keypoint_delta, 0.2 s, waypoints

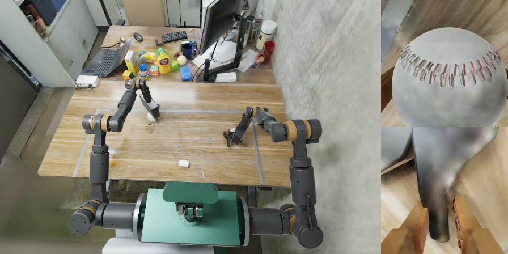R 267 1075 559, 0 100 0, 54 0 84, 16. L -254 1050 719, 1 100 -1, 61 -1 -79, 72. Camera 1099, -1 86 51, 100 2 0

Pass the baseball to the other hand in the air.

R500490500505501508495500492 L500486499495502510505499498
